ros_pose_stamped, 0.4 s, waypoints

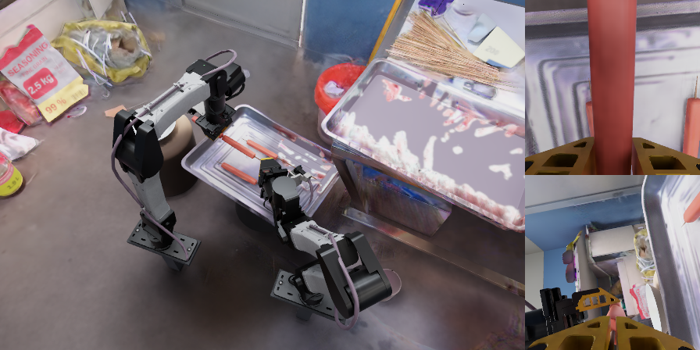R 258 1 398, 79 60 -10, -17 7 -98, 2. L 307 170 404, 10 12 -99, 95 -30 6, 17. Camera -292 -201 1208, 52 20 -83, 35 -94 0
right_pose: {position: {x: 0.2583, y: 0.0010, z: 0.3984}, orientation: {x: -0.634, y: 0.382, z: -0.249, w: 0.625}}
right_gripper: {position: 0.0015}
left_pose: {position: {x: 0.3073, y: 0.1703, z: 0.4040}, orientation: {x: -0.803, y: -0.591, z: -0.077, w: 0.017}}
left_gripper: {position: 0.0167}

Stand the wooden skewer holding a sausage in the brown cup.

right_pose: {position: {x: 0.2583, y: 0.0010, z: 0.3982}, orientation: {x: -0.634, y: 0.382, z: -0.249, w: 0.625}}
right_gripper: {position: 0.0000}
left_pose: {position: {x: 0.3170, y: 0.2017, z: 0.4034}, orientation: {x: -0.805, y: -0.589, z: -0.077, w: 0.017}}
left_gripper: {position: 0.0122}
